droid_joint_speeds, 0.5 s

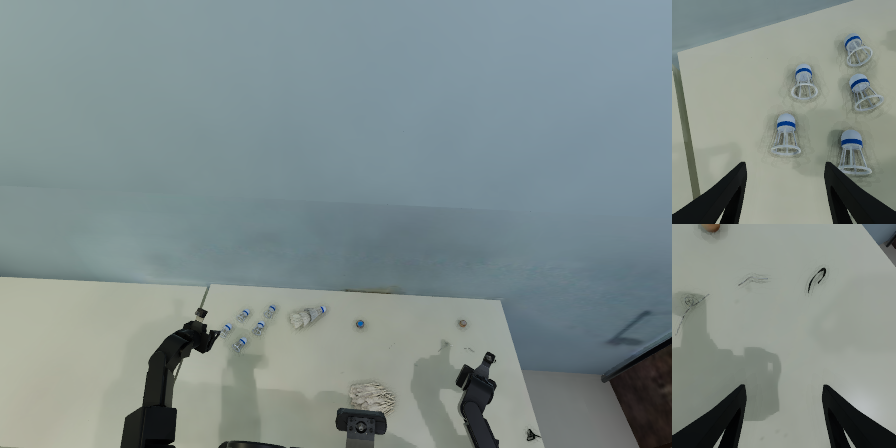R joints 1 36 10 -114 -21 -49 75, 360 -393 78, 49 -28 -83, -49 -87 0, 55. L joints 6 -54 6 73 51 -37 -44, 439 508 102, 67 -24 -70, -34 -94 0, 55. Camera -78 41 1257, 68 5 -73, 8 -100 1

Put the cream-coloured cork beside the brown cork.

[0.59, -0.01, -0.13, -0.34, -0.05, -0.12, -0.26, 0.44, 0.00, 0.00, 0.00, 0.00, 0.00, 0.00, 0.00, 0.44]
